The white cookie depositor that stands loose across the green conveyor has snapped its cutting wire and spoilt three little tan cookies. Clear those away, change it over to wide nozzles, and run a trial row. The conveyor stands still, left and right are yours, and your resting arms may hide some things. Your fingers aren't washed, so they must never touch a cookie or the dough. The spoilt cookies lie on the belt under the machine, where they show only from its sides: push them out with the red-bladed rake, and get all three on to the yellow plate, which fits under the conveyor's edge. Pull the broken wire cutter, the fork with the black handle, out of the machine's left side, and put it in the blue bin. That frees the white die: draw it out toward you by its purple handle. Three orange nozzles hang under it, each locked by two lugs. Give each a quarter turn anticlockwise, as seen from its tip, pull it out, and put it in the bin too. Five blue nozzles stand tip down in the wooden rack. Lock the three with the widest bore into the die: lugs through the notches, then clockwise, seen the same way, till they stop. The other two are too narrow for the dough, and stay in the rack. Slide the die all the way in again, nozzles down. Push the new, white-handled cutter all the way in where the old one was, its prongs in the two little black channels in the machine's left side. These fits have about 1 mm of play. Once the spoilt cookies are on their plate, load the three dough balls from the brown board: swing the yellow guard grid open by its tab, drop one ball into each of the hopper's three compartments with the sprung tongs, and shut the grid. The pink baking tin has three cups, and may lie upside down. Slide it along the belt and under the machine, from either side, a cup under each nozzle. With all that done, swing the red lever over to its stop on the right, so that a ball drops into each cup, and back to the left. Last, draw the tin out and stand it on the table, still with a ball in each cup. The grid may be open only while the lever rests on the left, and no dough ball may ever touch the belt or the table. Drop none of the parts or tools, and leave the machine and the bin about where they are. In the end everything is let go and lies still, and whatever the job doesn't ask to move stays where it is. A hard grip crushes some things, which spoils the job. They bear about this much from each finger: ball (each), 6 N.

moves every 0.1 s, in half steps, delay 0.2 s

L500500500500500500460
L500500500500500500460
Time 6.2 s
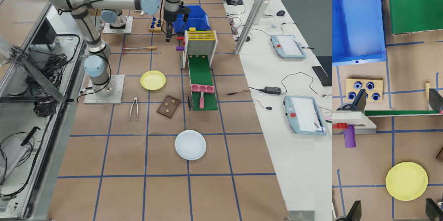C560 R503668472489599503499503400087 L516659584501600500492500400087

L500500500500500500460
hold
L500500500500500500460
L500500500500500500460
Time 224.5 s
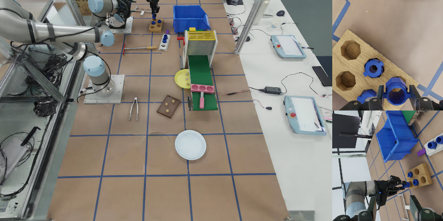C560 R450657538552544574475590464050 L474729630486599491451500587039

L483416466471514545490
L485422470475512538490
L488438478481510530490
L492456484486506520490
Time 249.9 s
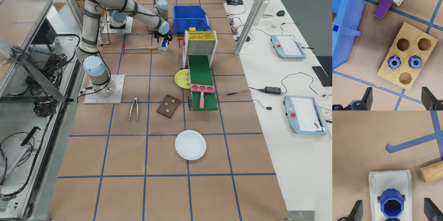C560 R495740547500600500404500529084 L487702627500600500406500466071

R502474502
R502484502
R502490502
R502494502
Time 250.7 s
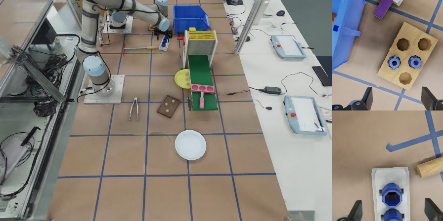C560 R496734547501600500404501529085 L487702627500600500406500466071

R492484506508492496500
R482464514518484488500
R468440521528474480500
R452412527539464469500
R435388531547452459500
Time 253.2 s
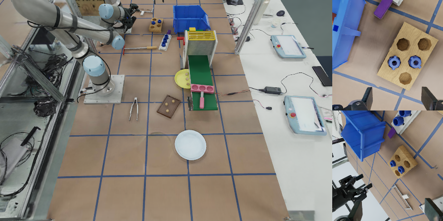C560 R449680549541553574440577479085 L487702627500600500406500466071

hold
L506508484500506500500
L519524444498518502500
L532546387498532502500
L539564337498546504500
L535574311500550504500
L525566330500546502500
L514548376500532502500
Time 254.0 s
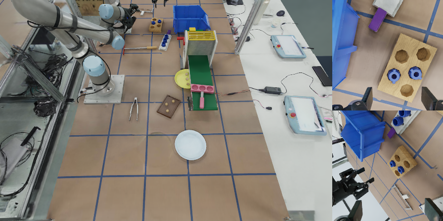C560 R449680549541553574440577479085 L489706619499600500404499474071

L507530422500520500500
L503514458500510500500
L504506480
L502502490
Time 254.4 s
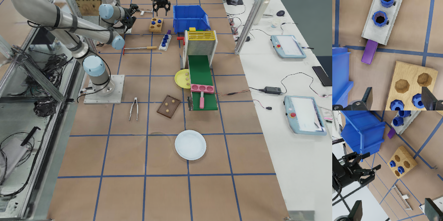C560 R449680549541553574440577479085 L492714599498600500400498491071

L502500496
hold
hold
L508506482500506500500
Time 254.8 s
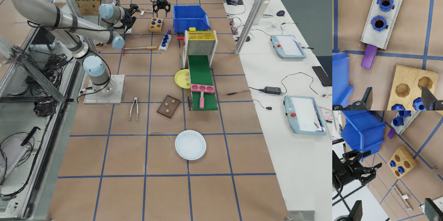C560 R449680549541553574440577479085 L492714598498600500400498493071

L525526434500518498500
L540554365500534498500
L545582303500548496500
L536598269500552496500
L523582314500542498500
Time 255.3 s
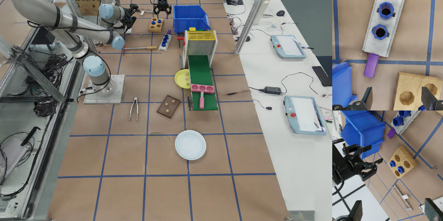C560 R449680549541553574440577479085 L495717590499600500400499500071

L509568346500534498500
L502544404500522500500
L499528442500512500500
L499516470500506500500
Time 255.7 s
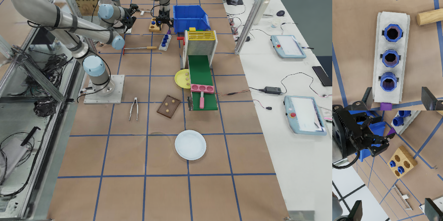C560 R449680549541553574440577479085 L499727567500600500402500518071

L500508486
L500504494
hold
hold
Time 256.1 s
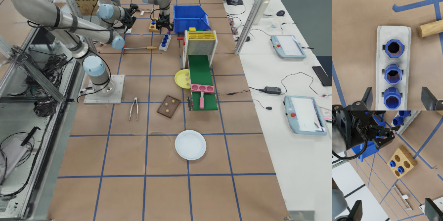C560 R449680549541553574440577479085 L499729561500600500402500522071

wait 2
L504534500500502500500
L506598498500506500500
L504630496500508500500
L502616498500508500500
L498584498
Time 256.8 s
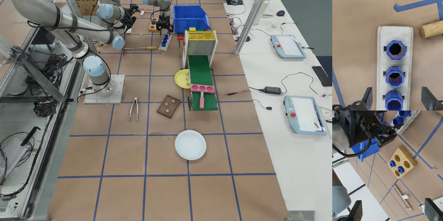C560 R449680549541553574440577479085 L499732561500600500403500523071

L498548500
L496524500
L498512500
L498506500
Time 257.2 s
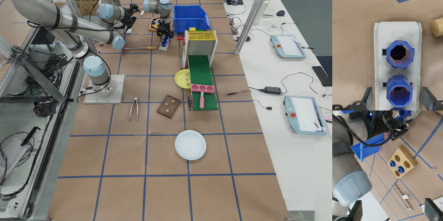C560 R449680549541553574440577479085 L500745561500600500403500526071

hold
hold
hold
hold
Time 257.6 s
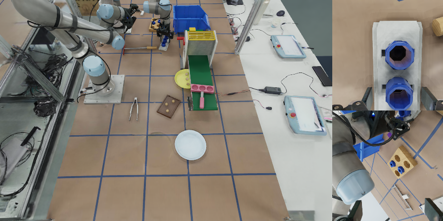C560 R449680549541553574440577479085 L500746561500600500403500526071

hold
L500498500500500500460
L500498500500500500460
L500498500500500500460
hold
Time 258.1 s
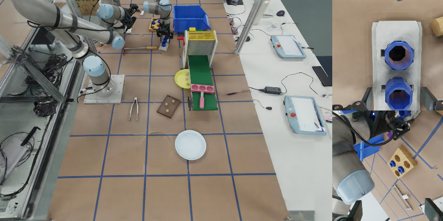C560 R449680549541553574440577479085 L499746561500600500403500526071

L500498500500500500460
L502498500500500500460
L502490500500500500460
L502484500500500500460
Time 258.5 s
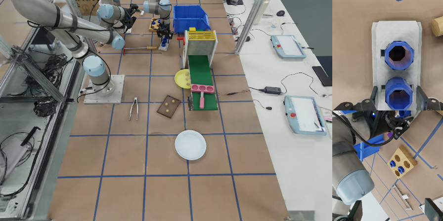C560 R449680549541553574440577479085 L499746561500600500403500526054

L502476500
L502472500
L500470500
L500468500
